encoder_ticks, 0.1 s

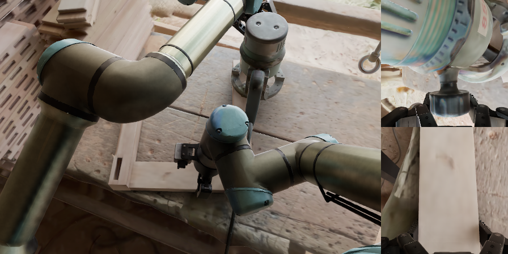R joints 116 -71 127 -153 -79 113, 360 71 12, 3 22 -97, 100 7 4, 80. L joints 66 -25 30 -97 -134 -8, 788 -90 142, -25 -64 -72, 16 71 -68, 53. Camera 71 -1 768, 50 14 -85, 14 -99 -8
3363,1240,3488,313,1146,3331,80,2803,1760,2387,947,524,1955,53

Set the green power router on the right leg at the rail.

3370,1233,3498,306,1146,3345,39,2796,1741,2420,934,524,1958,12
